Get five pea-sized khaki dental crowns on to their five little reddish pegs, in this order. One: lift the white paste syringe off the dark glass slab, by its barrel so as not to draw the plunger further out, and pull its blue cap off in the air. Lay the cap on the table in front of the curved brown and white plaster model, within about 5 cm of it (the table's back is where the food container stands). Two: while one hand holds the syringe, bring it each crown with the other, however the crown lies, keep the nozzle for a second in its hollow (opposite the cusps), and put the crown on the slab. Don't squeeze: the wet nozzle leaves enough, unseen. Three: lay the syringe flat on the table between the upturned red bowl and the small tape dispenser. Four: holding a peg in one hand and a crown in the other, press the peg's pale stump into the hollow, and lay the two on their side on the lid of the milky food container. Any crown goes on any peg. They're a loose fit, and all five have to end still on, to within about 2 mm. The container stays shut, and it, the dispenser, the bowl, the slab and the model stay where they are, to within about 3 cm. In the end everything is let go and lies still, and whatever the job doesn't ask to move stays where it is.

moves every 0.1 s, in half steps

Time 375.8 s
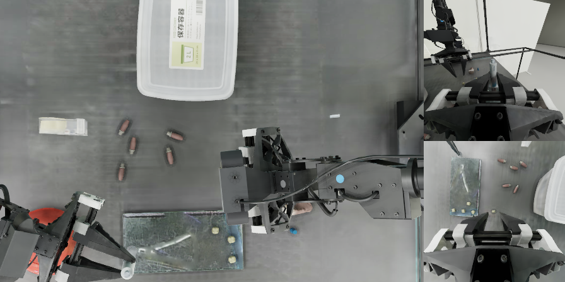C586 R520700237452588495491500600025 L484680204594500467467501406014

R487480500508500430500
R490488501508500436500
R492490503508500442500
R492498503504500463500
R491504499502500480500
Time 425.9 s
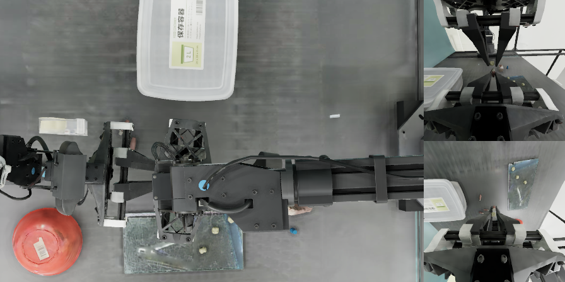C586 R501681238497600498489498401010 L501687236600500496496501400007

R497502491 L492506496
R496504489 L493504498
R499504490 L495500498
R497502492 L495502498
R496498495 L495502498
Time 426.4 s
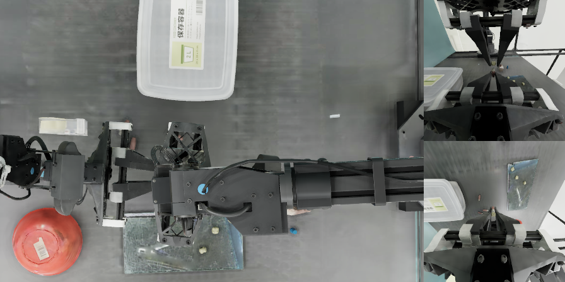C586 R500681237497600498490498401010 L500688236600499496496501400007

L497502497
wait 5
R501500502
R503502501
R503506501499500498491
R501510502
R503514503501500496491
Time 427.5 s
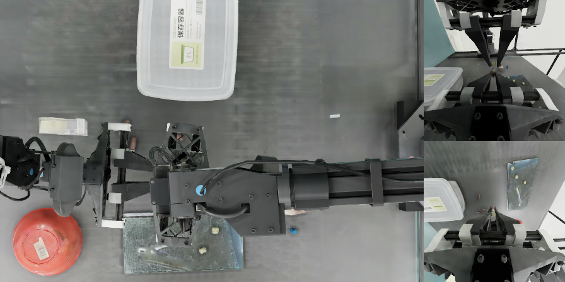C586 R500682237497600498490498401010 L500688236600499496496502400007

R503518503
R501520504
R503518503501500496491
R503514503
R505512502
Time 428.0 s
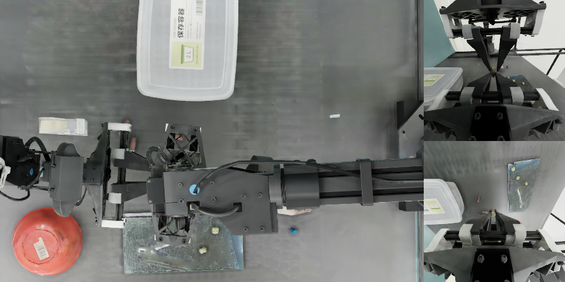C586 R500685237499600498490498401010 L500688236600499496496502400007

R503508503
R503506503
R503504501
R503504503
R503506503
R503504503
R503504503
R503502503
R503502503
R503504501
R503504501
R503504501
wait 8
R500500500500500500515
R500500500500500500515
R500500500500500500511
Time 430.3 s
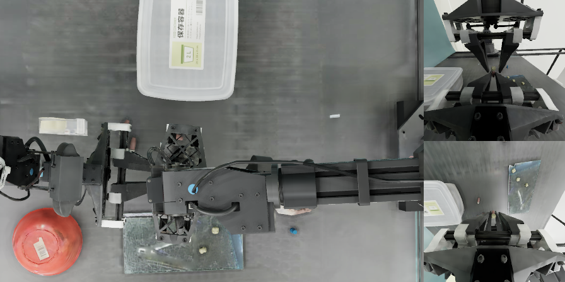C586 R501687237501600498490498401022 L500688236600499496496502400007

R497494499
R497494499
R496492499
R497494499
R492474501499500504500
R487460498499500509500
R491452492501498508500
